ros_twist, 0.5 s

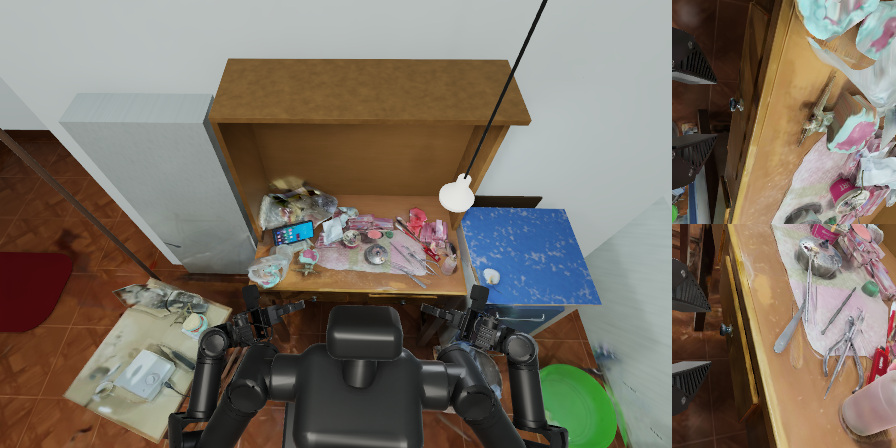R 297 -263 26, 50 50 -71, 0 -82 -57, 45. L 297 207 25, 50 -50 -71, 0 -82 57, 46. Camera -128 31 1230, 54 3 -84, 3 -100 -2

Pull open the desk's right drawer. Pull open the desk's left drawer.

right_twist: {linear: {x: 0.049, y: 0.077, z: -0.086}, angular: {x: 0.00, y: 0.00, z: 0.00}}
right_gripper: {position: 0.045}
left_twist: {linear: {x: 0.052, y: -0.051, z: -0.086}, angular: {x: -0.01, y: 0.01, z: 0.00}}
left_gripper: {position: 0.045}
